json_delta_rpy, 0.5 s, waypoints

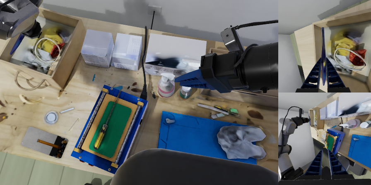R 347 -45 322, 0 77 -64, 1 -64 -77, 18. L 514 493 147, 26 40 -88, -13 -89 -44, 15. Camera 131 23 848, 31 5 -95, 17 -99 0

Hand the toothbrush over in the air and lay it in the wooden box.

{"right": {"position": {"x": 0.4, "y": -0.5, "z": -0.6}, "rotation": {"roll": -0.2, "pitch": 0.1, "yaw": -0.2}}, "left": {"position": {"x": -0.5, "y": 9.8, "z": -31.5}, "rotation": {"roll": 1.0, "pitch": -0.3, "yaw": -0.5}, "grip": 0.00}}
